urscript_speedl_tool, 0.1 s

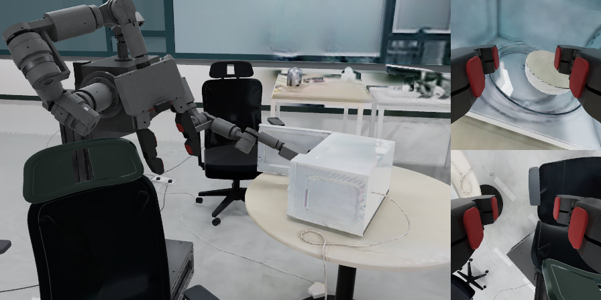R -147 463 1184, 28 96 -4, -80 21 -57, 106. L 508 744 1694, 86 34 -38, -34 -18 -92, 106. Base. Camera 847, 0 34 94, 100 0 0

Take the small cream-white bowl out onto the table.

speedl(in_tool([0.000, 0.000, 0.000, 0.00, 0.00, 0.00]), a=5) # right
rq_move(0) # right
speedl(in_tool([0.005, 0.002, 0.002, 0.00, 0.00, 0.00]), a=5) # left
rq_move(96) # left
set_base([0.000, 0.000, 0.00])
